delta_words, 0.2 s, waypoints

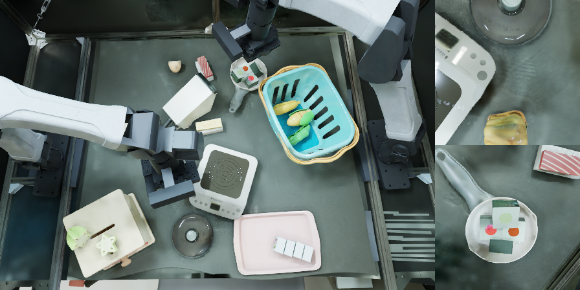R 116 631 469, -7 100 3, -53 -6 84, 46. L -125 696 144, 10 95 -29, -95 1 -31, 72. Camera 768, -1 96 28, 100 1 0

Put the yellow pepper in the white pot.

R right 1 near 1 tipaway 0 open 1 L right 2 down 33 near 1 tipaway 1 ccw 1 open 1
